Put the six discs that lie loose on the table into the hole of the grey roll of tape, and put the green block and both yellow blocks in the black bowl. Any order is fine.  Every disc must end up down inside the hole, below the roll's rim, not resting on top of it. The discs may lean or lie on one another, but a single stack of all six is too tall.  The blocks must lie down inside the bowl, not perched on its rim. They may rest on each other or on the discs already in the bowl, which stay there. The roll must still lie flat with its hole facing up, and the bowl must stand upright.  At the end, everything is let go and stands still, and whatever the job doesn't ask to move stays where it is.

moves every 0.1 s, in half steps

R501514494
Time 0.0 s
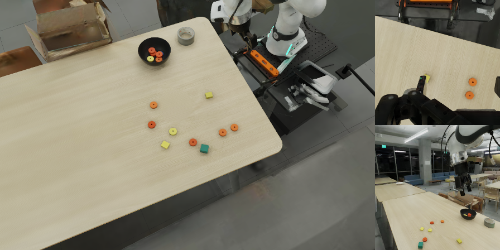C563 R551721453523596519561501421084e619651526

R501528487498500502500
R501566469495500505470
R504600454494500508470
R509634441492500510472
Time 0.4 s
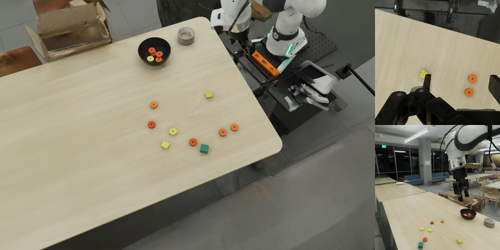C563 R550728450520596517562501421073e618651525

R513656431492500510482
R516666427490500510491
R514668427490502510500
R512666428490502510500
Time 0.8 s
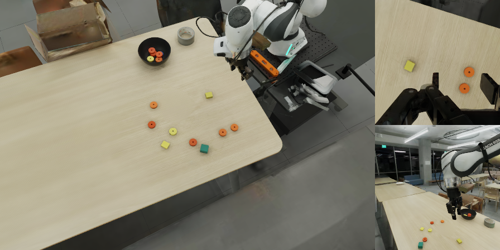C563 R552752439515598513563500422054e615651521

R510666428490502512500
R508664426490502512500
R504666427491500514500
R504666427491500514500
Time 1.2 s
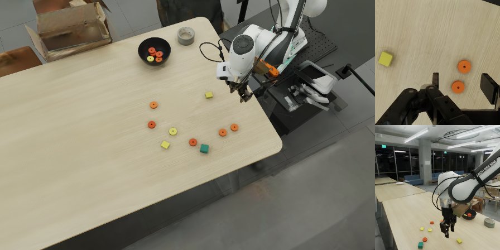C563 R554780427509599506563499422054e605655511

R502668426491500514500
R503654430492500512500
R501642432492500512500
R498606445494502510500
